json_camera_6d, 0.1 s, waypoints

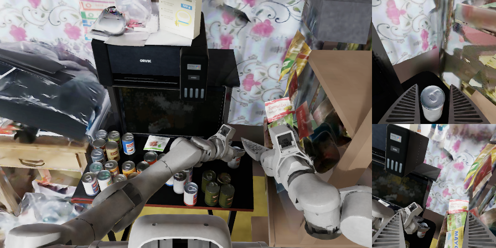R 224 30 864, -6 -37 93, 95 -31 -7, 119. L 210 98 1278, 52 3 85, 75 46 -48, 61. Camera 1040, 2 -73 -68
{"right": {"position": [0.224, 0.030, 0.864], "rotation": [-0.315, -0.875, -0.368, 0.947, -0.313, -0.066], "gripper": 0.119}, "left": {"position": [0.210, 0.098, 1.278], "rotation": [0.412, -0.885, -0.218, 0.746, 0.465, -0.478], "gripper": 0.061}}

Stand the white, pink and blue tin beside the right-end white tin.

{"right": {"position": [0.224, 0.030, 0.864], "rotation": [-0.315, -0.875, -0.368, 0.947, -0.313, -0.066], "gripper": 0.119}, "left": {"position": [0.151, 0.103, 1.256], "rotation": [0.485, -0.839, -0.246, 0.632, 0.531, -0.564], "gripper": 0.061}}
